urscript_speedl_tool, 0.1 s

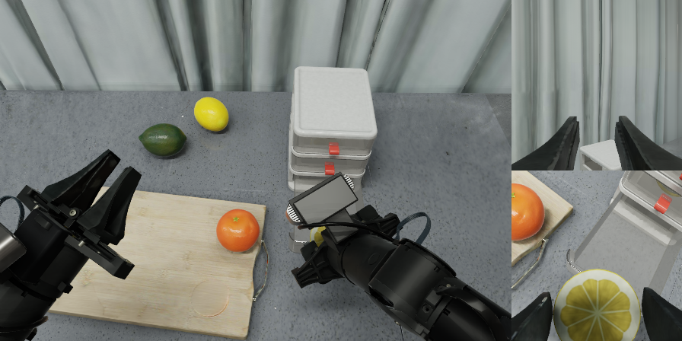R 102 517 296, -15 75 65, 85 -23 46, 57. L -135 330 261, 55 -33 77, 81 1 -58, 23. Camera 653, 0 78 62, 100 0 0

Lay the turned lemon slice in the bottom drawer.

speedl(in_tool([0.051, 0.054, 0.182, -0.31, -0.34, 1.00]), a=5) # right
rq_move(128) # right
speedl(in_tool([0.065, -0.131, -0.071, 0.57, 0.06, 0.92]), a=5) # left
rq_move(197) # left
